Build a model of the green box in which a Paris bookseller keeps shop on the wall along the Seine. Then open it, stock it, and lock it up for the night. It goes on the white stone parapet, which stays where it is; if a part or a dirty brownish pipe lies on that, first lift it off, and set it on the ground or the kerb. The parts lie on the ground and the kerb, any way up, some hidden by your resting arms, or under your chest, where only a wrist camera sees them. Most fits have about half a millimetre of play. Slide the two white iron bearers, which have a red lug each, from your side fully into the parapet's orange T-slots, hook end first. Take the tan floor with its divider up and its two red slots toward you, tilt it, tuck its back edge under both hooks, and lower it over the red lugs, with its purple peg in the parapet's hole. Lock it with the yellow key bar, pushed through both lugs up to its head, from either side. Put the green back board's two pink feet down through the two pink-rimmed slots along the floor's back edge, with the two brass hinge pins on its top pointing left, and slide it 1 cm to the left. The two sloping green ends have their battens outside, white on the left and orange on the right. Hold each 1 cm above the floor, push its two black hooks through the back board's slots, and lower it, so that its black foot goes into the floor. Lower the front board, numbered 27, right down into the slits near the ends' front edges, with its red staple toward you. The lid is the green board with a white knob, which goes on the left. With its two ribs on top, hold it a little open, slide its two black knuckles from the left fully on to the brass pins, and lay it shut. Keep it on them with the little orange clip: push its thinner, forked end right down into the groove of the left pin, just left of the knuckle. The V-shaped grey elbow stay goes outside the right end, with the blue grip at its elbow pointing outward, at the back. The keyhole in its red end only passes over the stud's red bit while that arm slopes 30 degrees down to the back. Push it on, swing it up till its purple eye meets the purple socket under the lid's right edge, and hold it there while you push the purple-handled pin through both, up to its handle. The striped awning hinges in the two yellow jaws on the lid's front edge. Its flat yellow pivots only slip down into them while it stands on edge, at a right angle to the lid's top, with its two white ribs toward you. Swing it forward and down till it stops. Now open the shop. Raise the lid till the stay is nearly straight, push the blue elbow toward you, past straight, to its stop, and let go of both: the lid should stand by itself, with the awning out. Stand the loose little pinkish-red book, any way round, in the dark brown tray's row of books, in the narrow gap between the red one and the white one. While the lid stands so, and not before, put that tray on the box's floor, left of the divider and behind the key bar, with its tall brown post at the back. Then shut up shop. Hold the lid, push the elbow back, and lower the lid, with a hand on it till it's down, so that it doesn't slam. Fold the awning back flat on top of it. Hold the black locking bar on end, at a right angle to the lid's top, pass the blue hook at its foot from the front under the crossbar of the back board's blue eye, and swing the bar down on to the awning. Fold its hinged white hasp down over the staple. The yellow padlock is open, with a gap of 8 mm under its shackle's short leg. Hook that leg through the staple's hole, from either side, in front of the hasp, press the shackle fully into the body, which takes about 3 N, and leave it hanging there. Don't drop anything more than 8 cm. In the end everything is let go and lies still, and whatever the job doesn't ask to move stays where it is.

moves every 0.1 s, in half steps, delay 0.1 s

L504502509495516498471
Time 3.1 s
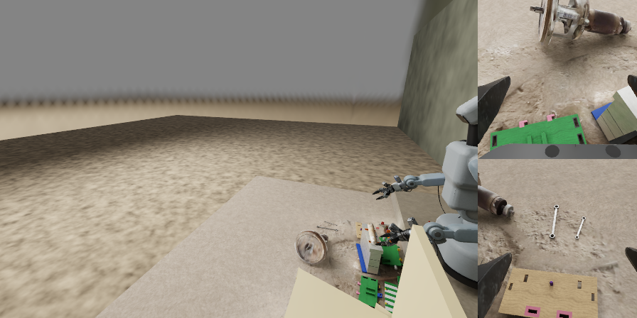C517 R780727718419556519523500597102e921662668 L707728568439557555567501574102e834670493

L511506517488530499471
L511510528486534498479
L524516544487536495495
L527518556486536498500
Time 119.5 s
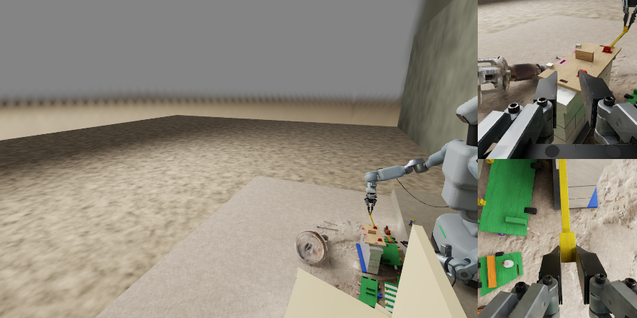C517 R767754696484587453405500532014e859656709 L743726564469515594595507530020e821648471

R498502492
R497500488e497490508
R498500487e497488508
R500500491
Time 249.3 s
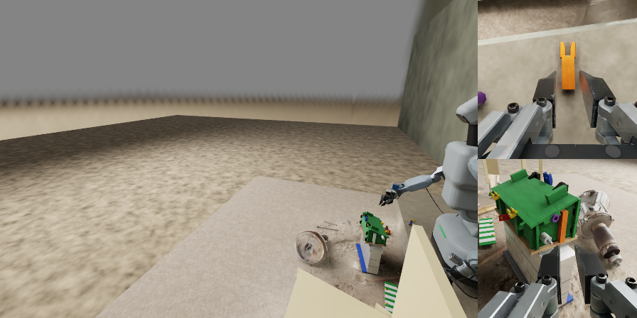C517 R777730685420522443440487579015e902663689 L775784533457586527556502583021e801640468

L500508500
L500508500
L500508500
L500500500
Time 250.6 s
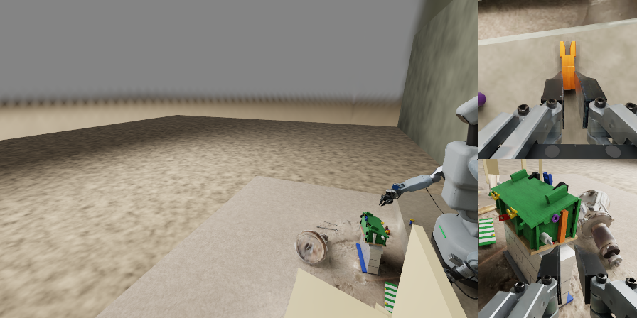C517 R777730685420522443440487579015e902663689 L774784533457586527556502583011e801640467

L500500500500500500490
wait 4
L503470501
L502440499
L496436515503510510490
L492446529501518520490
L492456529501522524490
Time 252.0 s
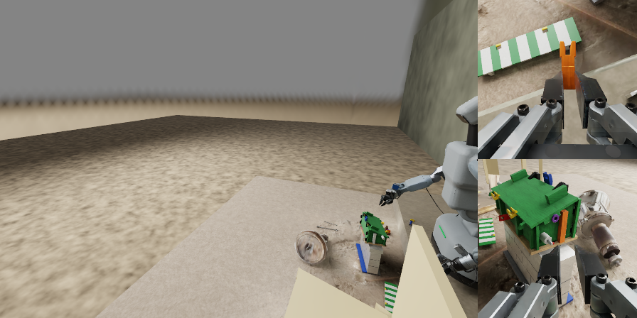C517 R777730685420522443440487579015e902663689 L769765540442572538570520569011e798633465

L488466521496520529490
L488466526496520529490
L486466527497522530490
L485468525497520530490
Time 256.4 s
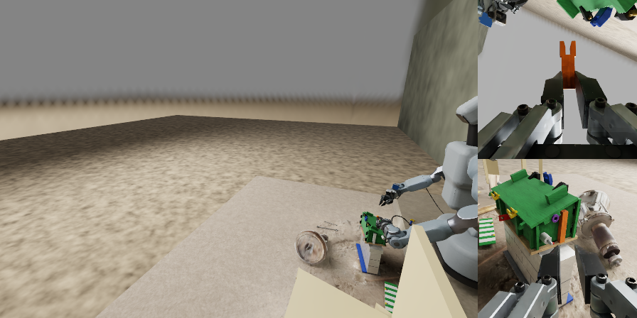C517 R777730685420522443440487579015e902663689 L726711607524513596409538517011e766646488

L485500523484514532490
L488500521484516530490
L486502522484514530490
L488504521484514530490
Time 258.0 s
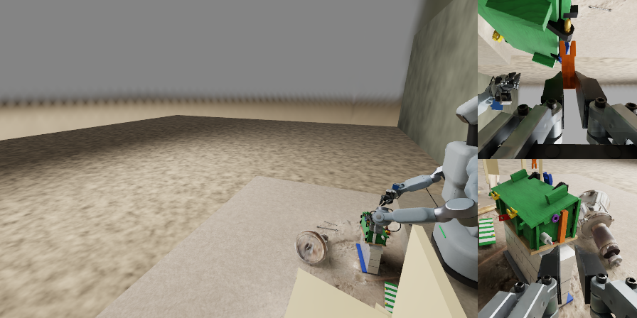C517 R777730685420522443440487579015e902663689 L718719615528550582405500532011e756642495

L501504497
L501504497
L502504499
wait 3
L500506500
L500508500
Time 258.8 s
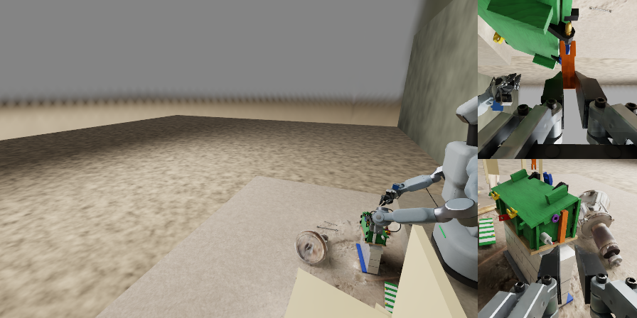C517 R777730685420522443440487579015e902663689 L718720615528551582405500532011e756642495

L500510500
L500510500501502497490
L500510500
L496508502
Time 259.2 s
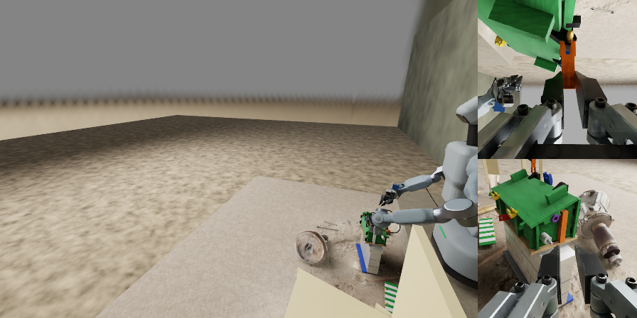C517 R777730685420522443440487579015e902663689 L719722615529550582406501533011e756644496

L498506501
L498506501
L500506500
L500508500
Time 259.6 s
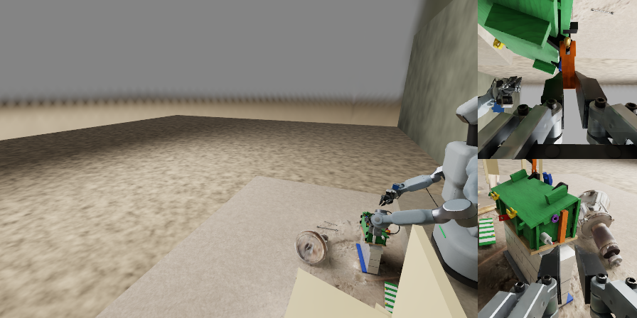C517 R777730685420522443440487579015e902663689 L718723615529550582406501533011e756644497

L500510500
L499512498
L499510498
L499512498
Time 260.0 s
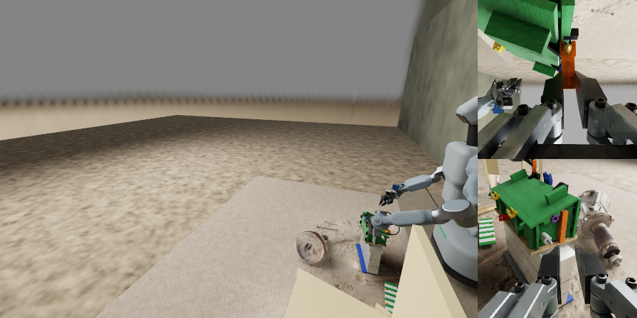C517 R777730685420522443440487579015e902663689 L718725615529550582406501533011e756645498

L499508498
L501504497
L500500500
hold
hold
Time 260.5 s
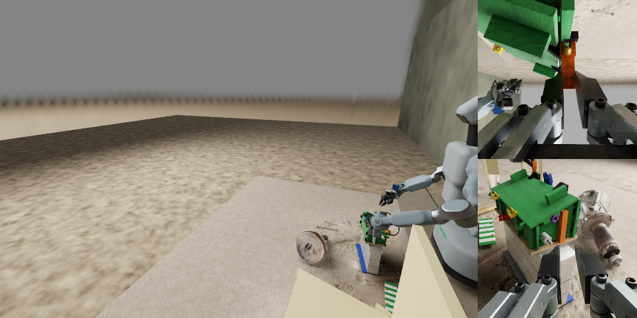C517 R777730685420522443440487579015e902663689 L718725615529550582406501533011e756646498

hold
L500500500500500500514
L500500500500500500510
L500500500500500500507
hold
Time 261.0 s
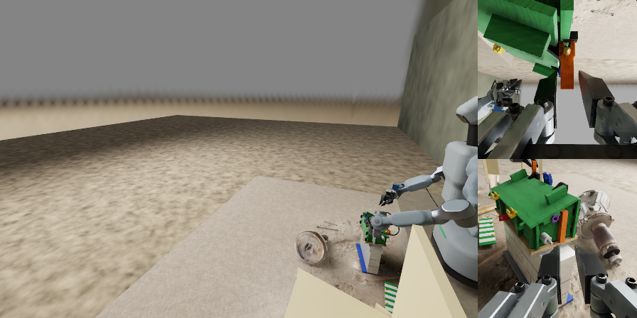C517 R777730685420522443440487579015e902663689 L718725615529550582406501533020e756645498

hold
hold
R504504500515496499529 L492486475500500500525
R507506501530492499529 L485472452500500500525
R513500500533492499521 L488476435501500502517
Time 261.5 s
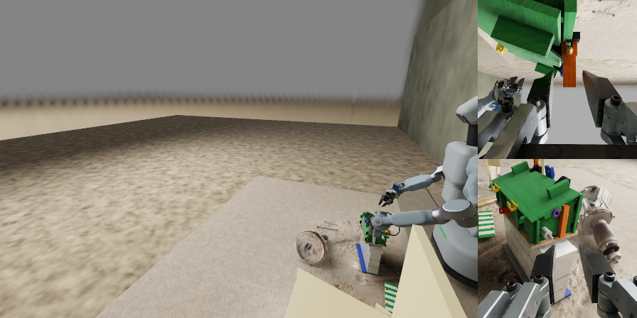C517 R778731685422527444439482577031e903662690 L717724612529550581406502533034e756644497

R517500498529492499506 L501486433503500501505
R518504496521492498500e520490495 L509494445
R518504500520494499500e520494490 L516502446
R521506503521494498500 L525506446
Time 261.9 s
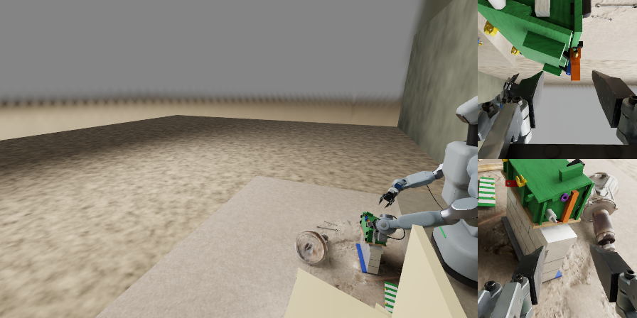C517 R781732686425539446434467568044e907658691 L717722599529550582406501533045e759639490

R525508501521494498500 L528516435
R515502499513496500500 L520510459
R521506498513496500500 L524512462500496500500
R529510504520494499500 L531512454502492499500
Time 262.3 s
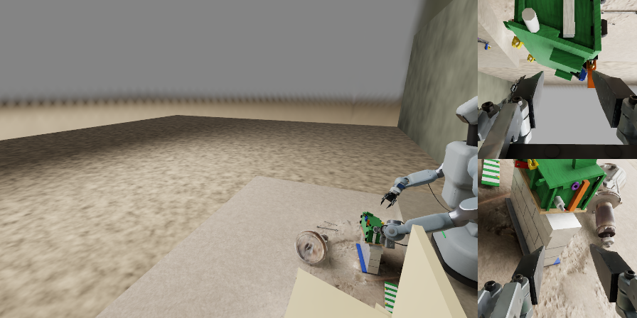C517 R785734686428547449431459560044e911655691 L721725588528550582405500532045e763635484

R535512503523494498500 L538520437499490498500
R521506501515496499500 L528514462
R526508498513496500500 L532514465499488498500
R538514504521494498500 L534516459502478499500
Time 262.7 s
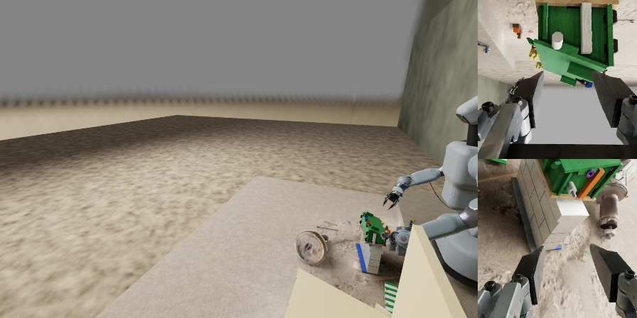C517 R791736687430554454429452552044e916651690 L726728579522550584403500525045e768630478

R543516501523494498500 L546526444499478498500
R543514501521494498500 L549526450501478497500
R547516501521492498500 L549526450501476497500
R548518503523492498500 L551528449499476498500
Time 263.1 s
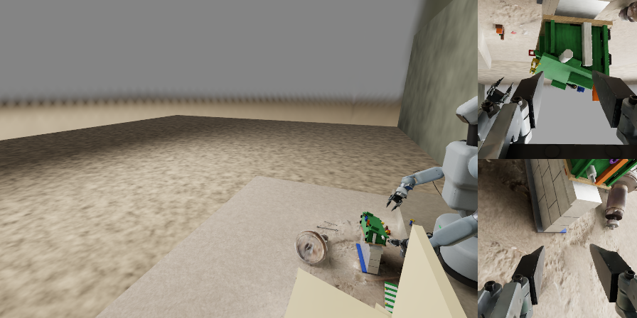C517 R799740688433562460426445539044e921646689 L732732568507550587400500508045e772622472

R548516503524494499500 L551528450499478498500
R550516502522494500500e528456498 L552530452501478497500
R552518501521494498500e524454504 L551532450500476496500
R556522501522494496500 L553532450498476496500
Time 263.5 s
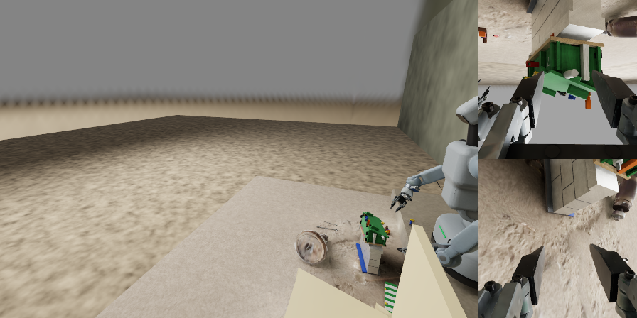C517 R809743690435569469424440525044e927639686 L741738558491550586401500490045e776618469

R555522500521494498500 L551530449499476498500
R554520501521494498500 L544530449502472499500e603530465
R555520502523494498500e522468489 L544534441500470500500e616532468
R553520503523494498500e521468488 L544536434498470501500
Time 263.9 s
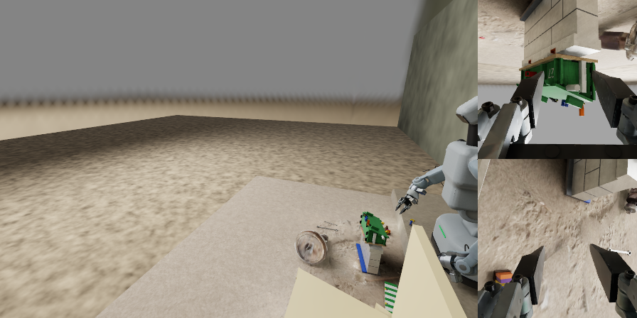C517 R821748691437575480422438509044e933633683 L752746548475550583404501471045e792623464

R556522501523494498500 L536534438498472501500
R556520501521494498500 L534532446500472500500
R556520501521494498500 L533532444500472500500
R554520505523494498500 L532532447498474501500
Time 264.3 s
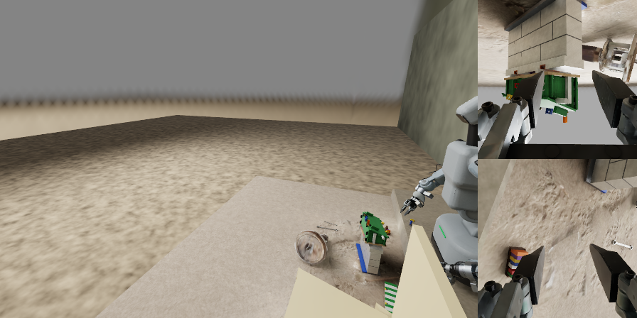C517 R831752692439579489421438495044e937628680 L760752538462550578411501455045e812628462

R555522502523494498500 L529534446498472501500
R555522500523494498500 L529534446500470500500e628540535
R555522498521494497500 L531532449500474500500e620538541
R555524500521494498500 L526534443498472501500
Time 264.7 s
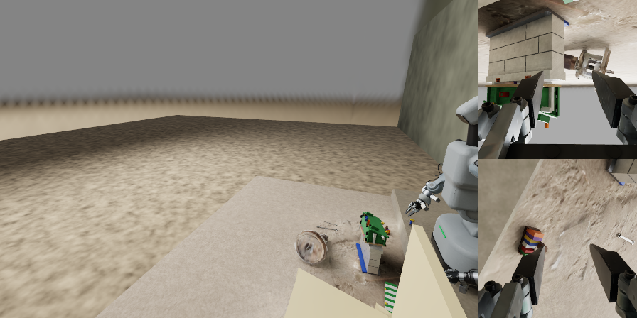C517 R841756694440580501421441480044e940625675 L768759529448550569421501439045e836636467

R557524503526494498500 L523536442499470503500
R555524500521496497500 L526532452498474501500e591540564
R552522497521494497500 L518532447498472501500
R553522503527492496500 L516534441499470503500
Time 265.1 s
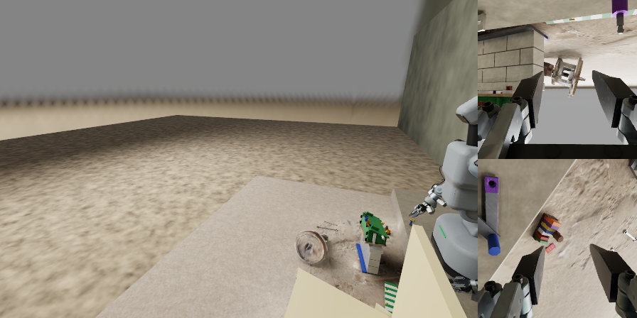C517 R851760695440579512422447466044e942624670 L774766520436551558434501425045e856643480

R547520497519496498500 L519532453498474501500
R543518497519496498500 L511530450498472501500e541536565
R541518502523494498500e504506485 L507528450499474503500
R539518499521496497500e502508486 L513530458498474501500
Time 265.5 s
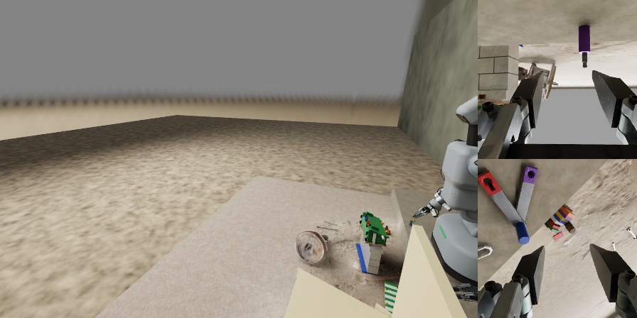C517 R859763696440577523424455453044e944625665 L778772511426551545448501414045e867651493

R523512498510498497500 L502514468498484501500e510516531
R522512500513496498500 L497502488
R525510506521494498500 L496498495
R529514499519496498500
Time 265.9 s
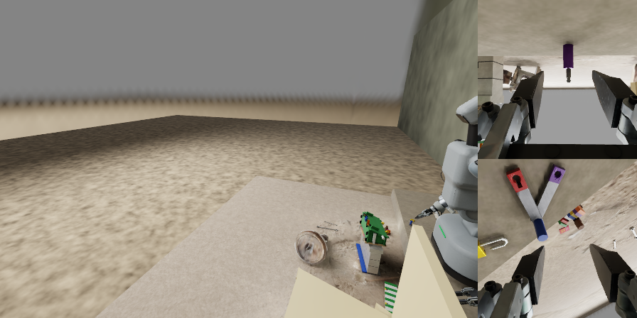C517 R864765697440574531425462445044e944626663 L779775506423551538456500410045e870655501

R519512498513498498500
R514508502513496498500
R514508502517496498500
R518508500519496498500e504522449
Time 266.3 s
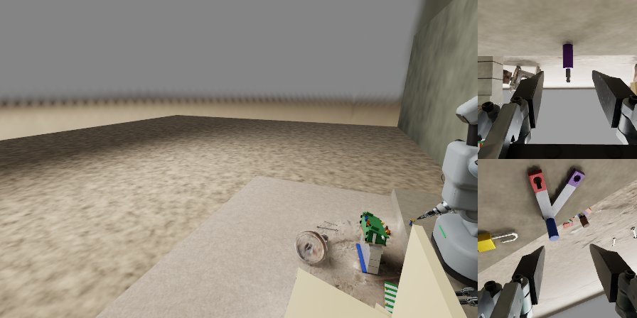C517 R868766697440570537427470439044e944629658 L779775506423551538456500410045e870655501

R517510498515496499500e502522441
R517506507524496499500
R512504512534492497500
R509508500519496498500
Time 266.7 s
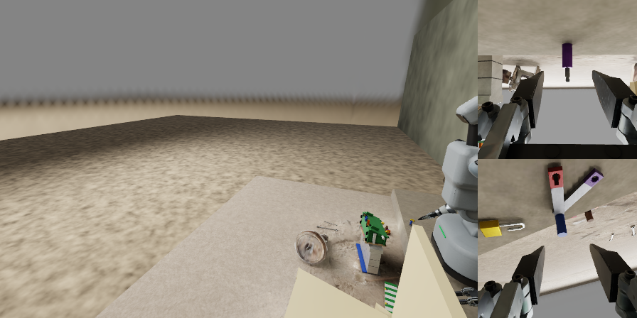C517 R870767697438564546430482431044e945633649 L779775506423551538456500410045e870655501

R505508497e499512470
Re499506476
hold
hold
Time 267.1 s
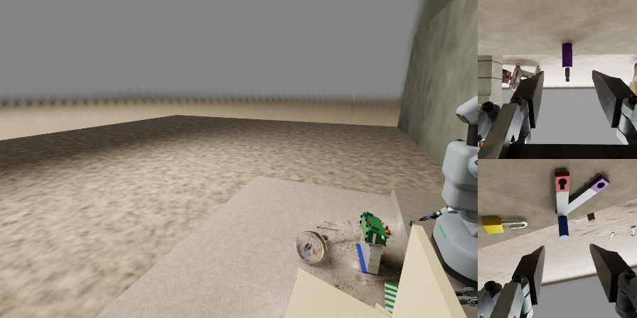C517 R871768697438562548431485430044e944636645 L779775506422551538456500410045e870655501

hold
hold
hold
R484516512500500500486
R470528521500500500486
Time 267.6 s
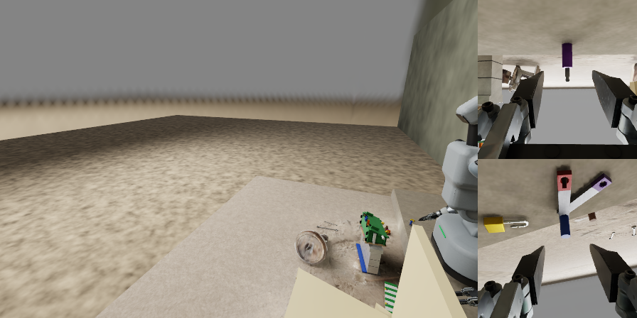C517 R871768697438562548430486430042e944637644 L779775506422551538456500410045e870655501

R465528524500500500490e480544483
R476526519e483538475
R487512515
R489510514
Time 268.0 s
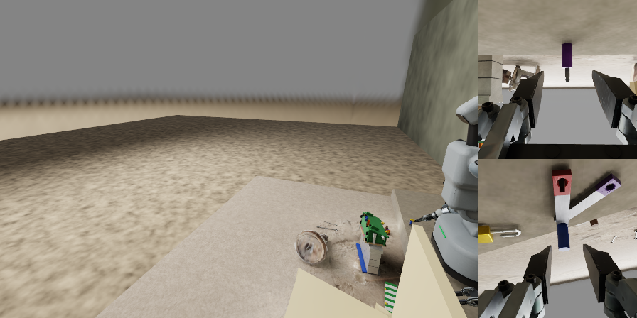C517 R865774701438562548431486429031e940644642 L779775506422551538456500410045e870655501

R489512510
R489512510e489522481
R491510504e490518476
R494508510
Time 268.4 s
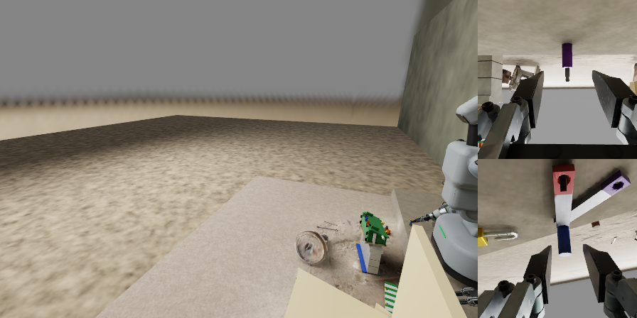C517 R863776703438562548431486429031e939647641 L779775506422551538456500410045e870655501

R492508511
R491508509
R492508506
R495506503e494510487
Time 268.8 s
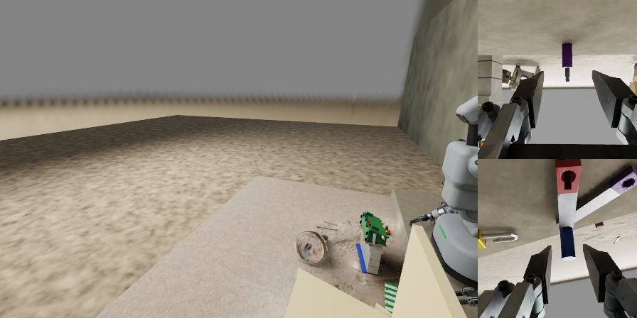C517 R861777705439562549430486430031e937649640 L779775506422551538456500410045e870655501

R497504499e496508487
hold
hold
hold
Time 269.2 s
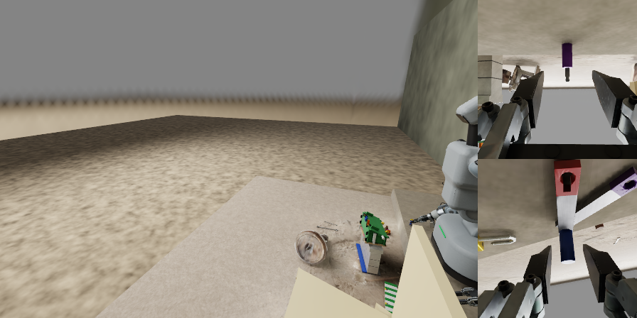C517 R861778705438562548430486430031e936651639 L779775506422551538456500410045e870655501

R500498500500500500469
R500498500500500500469
R500500500500500500480
R500500500500500500488
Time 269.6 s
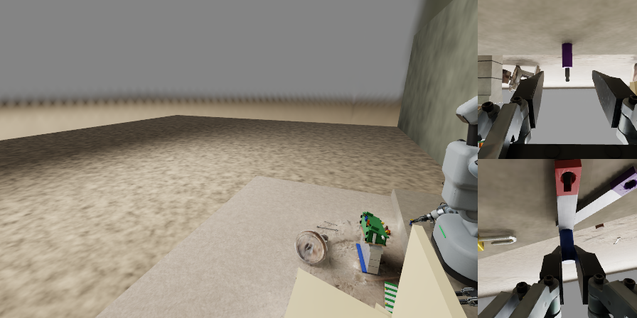C517 R861778705438562548430486430013e936651639 L779775506422551538456500410045e870655501

R500498500500500500488
R500498500500500500488
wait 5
L481514507500500500486
L464524513500500500486
L460524517500500500490e460514473
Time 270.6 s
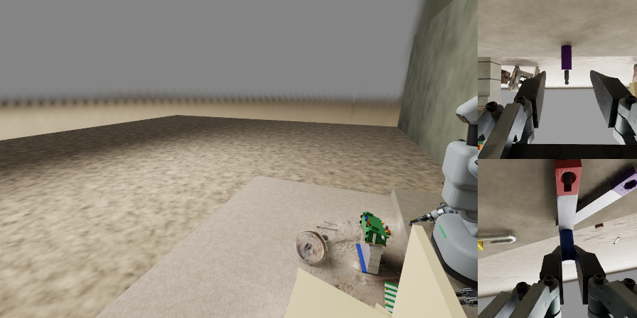C517 R861778705438562548430486430013e936650639 L777777507422551538456500410038e869656501

L469520515e463504465
L490516516
L491512513
L487510506
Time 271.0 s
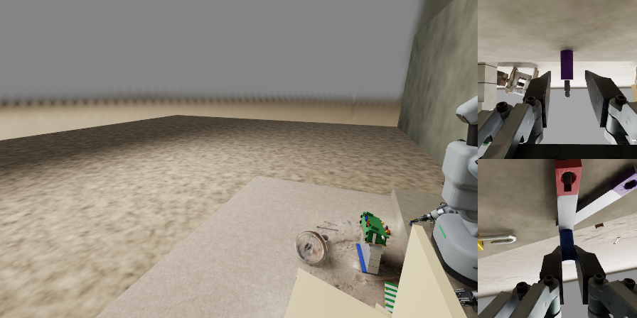C517 R861778705438562548430486430013e936650639 L771780509422550537457500410032e863659497

L486510507e477502480
L492508506e478498477
L495508509
L495510507
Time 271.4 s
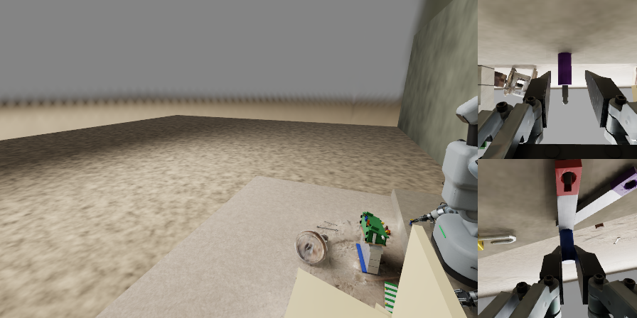C517 R861778705438562548430486430013e936650639 L769781510422551537457500410032e860659495

L489508505
L489506505
L495506503e488500490
L499504503e490498489
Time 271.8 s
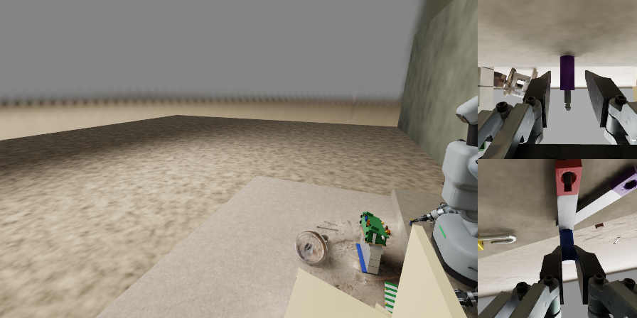C517 R861778705438562548430486430013e936650639 L767783511422550537457500410032e858661495

hold
hold
hold
L500500500500500500469
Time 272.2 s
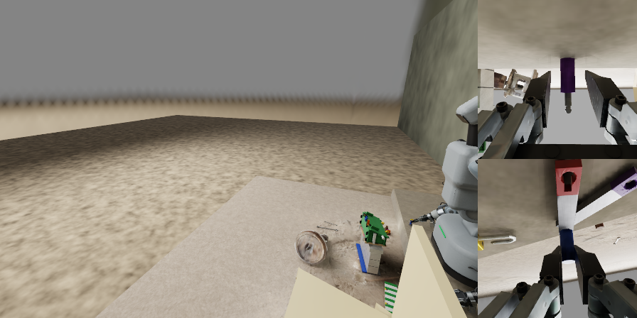C517 R861778705438562548430486430013e936650639 L767783511422551537457500410032e857660494

L500500500500500500469
L500500500500500500480
L500500500500500500488
L500500500500500500488
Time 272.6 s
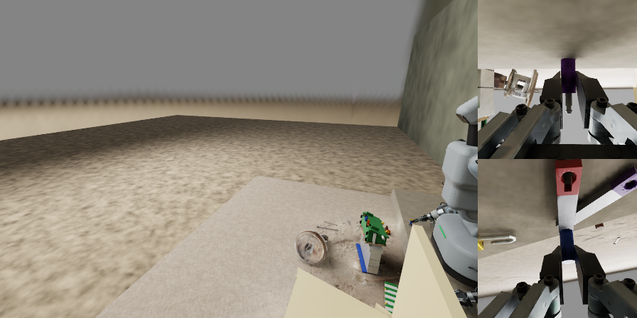C517 R861778705438562548430486430013e937650639 L767783511422551537457500410013e858659494

L500500500500500500488
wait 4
R500472500 L500470500
R500444500 L500440500
R471434494488500503490 L493432508507498492490
R440438487477498507490 L484438517516494483490e516440461
R421444489476496510490 L479446526520494481490
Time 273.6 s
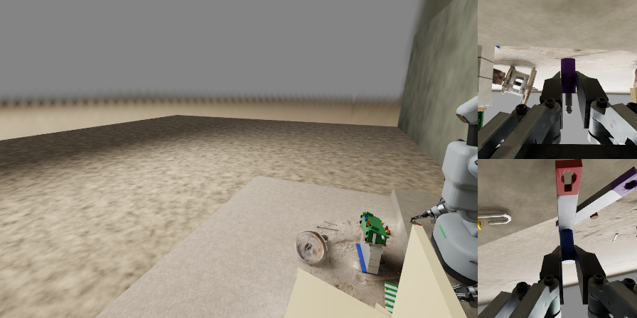C517 R858769704439565545430481431013e941643640 L767774511424554537459506409013e862652490

R426456489477496507490 L483456528518494482490
R433464490478498506490 L485464528517494485490
R430466494478498506490 L484466526517494485490
R429470492477498507490e494500543 L484466526516494483490
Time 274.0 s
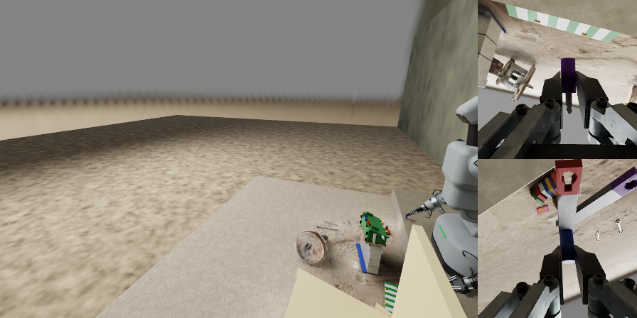C517 R845761702435569532432466435013e942640646 L764767516430559540467523409013e863644484

R422468496478496509490e491506546 L482464527514494484490
R423474493478496506490 L481466529515494486490
R422474496478498506490 L483468528516494483490
R422474496479498508490 L483468528516494483490
